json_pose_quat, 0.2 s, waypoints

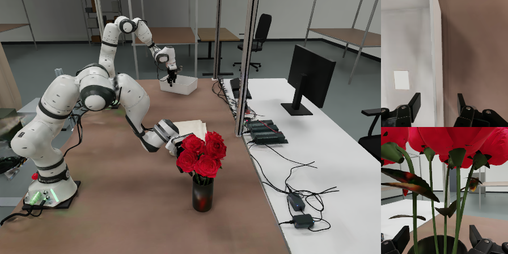R 671 -605 198, 45 -89 0, -89 -45 -2, 87. L 506 779 87, 5 11 -99, -47 -87 -12, 55. Camera 594 -1415 886, 3 87 -50, 100 -4 0
{"right": {"position": [0.671, -0.605, 0.198], "rotation": [0.367, 0.599, -0.376, 0.605], "gripper": 0.087}, "left": {"position": [0.506, 0.779, 0.087], "rotation": [0.060, -0.968, 0.245, -0.009], "gripper": 0.055}}

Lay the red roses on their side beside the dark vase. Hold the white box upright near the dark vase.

{"right": {"position": [0.673, -0.607, 0.197], "rotation": [0.368, 0.608, -0.375, 0.595]}, "left": {"position": [0.515, 0.779, 0.079], "rotation": [0.053, -0.969, 0.239, -0.013]}}
